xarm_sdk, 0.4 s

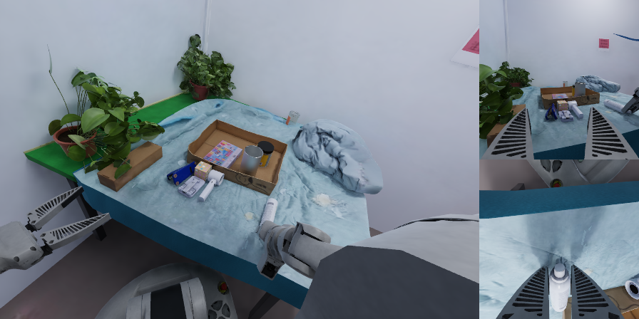R 163 -335 24, 52 -25 -81, 64 75 18, 41. L 286 158 169, 57 -82 0, -82 -57 0, 110. Base. Head -24 41. Camera -109 0 632, 68 -40 -61, -35 -91 20
right.set_servo_cartesian([162.7, -335.0, 24.2, 167.6, 33.5, 132.5])
right.set_gripper_position(291)
left.set_servo_cartesian([285.6, 157.8, 169.0, -96.5, -89.9, -138.6])
left.set_gripper_position(776)
base.move(0.0, 0.0, 0.0)
head.move(-24.1, 41.1)

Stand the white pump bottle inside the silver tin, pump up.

right.set_servo_cartesian([164.7, -335.9, 25.5, 167.8, 33.5, 132.6])
right.set_gripper_position(0)
left.set_servo_cartesian([285.6, 157.9, 169.2, -74.6, -89.8, -160.6])
base.move(-0.2, 0.0, 0.0)
head.move(-24.1, 41.0)
